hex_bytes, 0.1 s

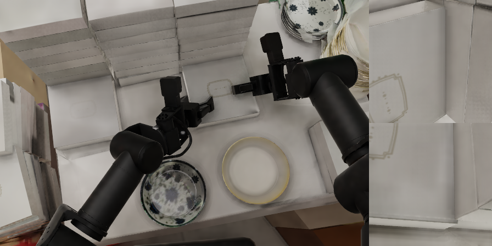R 180 946 382, -46 86 22, 86 38 33, 69. L 43 944 342, 42 63 65, 90 -41 -18, 73. Camera 987, 0 96 28, 100 0 0

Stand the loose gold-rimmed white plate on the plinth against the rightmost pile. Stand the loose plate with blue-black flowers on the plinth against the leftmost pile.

8167E77A08048007F85F48238217A77F98007EB559
